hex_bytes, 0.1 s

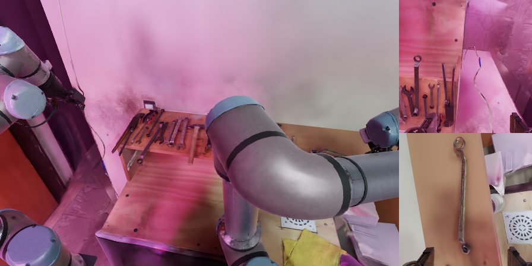R 570 536 602, 8 85 52, -33 52 -79, 88. L -449 459 701, 6 89 45, -99 1 11, 88. Camera 1029, 0 63 77, 100 0 0

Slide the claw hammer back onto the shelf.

8007F67F78068037FC0007816898EA81F8817FE000
